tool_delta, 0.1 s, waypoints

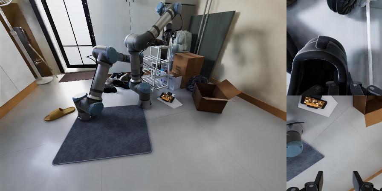R 244 124 1078, 5 76 -65, 87 -35 -34, 52. L -52 564 1285, -6 99 12, 90 1 44, 14. Camera 700, 0 54 84, 100 0 0

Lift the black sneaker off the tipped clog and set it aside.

R500500500500500499499 L490501575501500500486
